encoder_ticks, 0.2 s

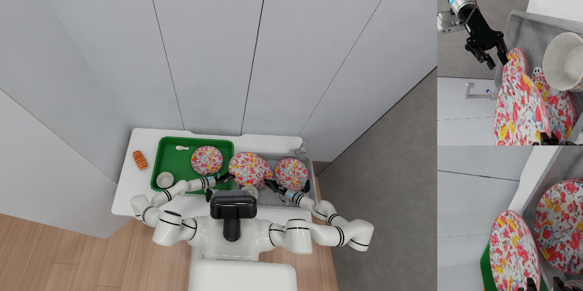R joints 2 58 -143 -94 9 -31 129, 307 -198 183, 55 70 -44, -28 -34 -90, 26. L joints -19 -91 137 90 60 16 -10, 335 -12 163, 38 -83 -41, -26 32 -91, 2. Camera -120 48 1435, 46 3 -89, 6 -100 0
2070,2708,425,978,2145,1692,3512,26,1833,1009,3612,3070,2732,2233,1937,2

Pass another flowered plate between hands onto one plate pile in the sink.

2082,2721,421,982,2144,1705,3513,28,1833,1009,3613,3070,2731,2232,1938,0
